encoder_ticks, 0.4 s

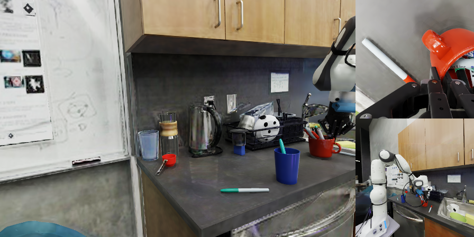R joints -24 -1 -12 -143 11 149 -11, 409 -285 73, 16 2 -99, 59 80 11, 8. Camera -104 641 313, 91 -39 -13, -40 -92 -6
1774,2042,1909,422,2174,3747,1926,8

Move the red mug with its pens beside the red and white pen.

1773,2049,1908,410,2185,3777,1916,0
